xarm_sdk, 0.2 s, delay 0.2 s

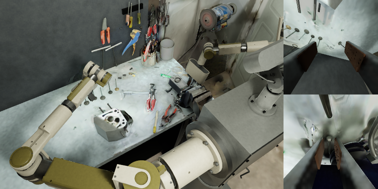R 498 -277 24, -1 24 -97, -100 -4 0, 21. L 575 376 235, 33 16 -93, -43 90 0, 59. Camera -121 442 1069, 54 -31 -78, -50 -86 0
right.set_servo_cartesian([498.3, -276.8, 23.5, -180.0, 14.2, -87.7])
right.set_gripper_position(210)
left.set_servo_cartesian([575.2, 376.0, 234.5, 179.8, 21.8, -154.8])
left.set_gripper_position(601)

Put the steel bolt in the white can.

right.set_servo_cartesian([497.8, -274.9, 15.5, -180.0, 14.2, -87.7])
right.set_gripper_position(201)
left.set_servo_cartesian([574.7, 375.5, 232.3, 179.7, 21.7, -154.7])
left.set_gripper_position(605)
